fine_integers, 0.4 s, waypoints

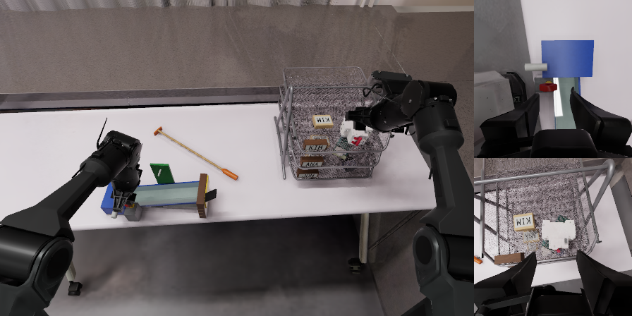R 458 -359 262, 52 -6 -85, -12 -99 0, 59. L 370 264 107, 5 21 -98, 99 -10 3, 45. Camera 7 -2 773, 57 -4 -82, -4 -100 1
45803,-35861,26207,29841,-1869,8499,5903,37001,26352,10722,-22308,-20164,-2681,4511

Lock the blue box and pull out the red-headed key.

45820,-35860,26196,29842,-1868,8500,5990,36526,27004,11096,-22046,-19858,-2746,4648
